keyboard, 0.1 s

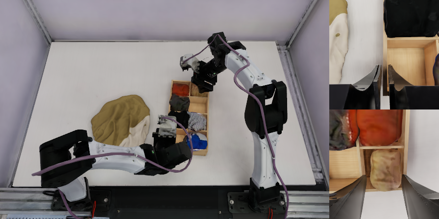R 146 862 610, -51 85 11, 10 -6 99, 49. L 6 885 389, 9 45 89, 99 -1 -10, 6. Camera 947, 0 87 50, 100 0 0

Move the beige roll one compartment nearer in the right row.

R> f2 x1 L> x6
